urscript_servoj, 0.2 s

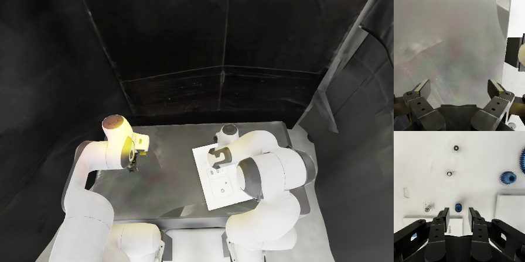R joints -9 8 17 -151 -6 158 -44, 423 -188 58, -1 0 -100, 20 -98 0, 30. L joints 0 -41 -1 -153 1 112 45, 331 248 311, 1 2 -100, -100 3 -1, 85. Camera -85 -27 1222, 52 -1 -85, -5 -100 -2
servoj([-0.1588, 0.1349, 0.2896, -2.6309, -0.1036, 2.7494, -0.7679]) # right
rq_move(165) # right
servoj([-0.0059, -0.7220, -0.0181, -2.6653, 0.0105, 1.9520, 0.7894]) # left
rq_move(0) # left

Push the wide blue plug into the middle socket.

servoj([-0.1579, 0.1352, 0.2903, -2.6363, -0.1027, 2.7555, -0.7634]) # right
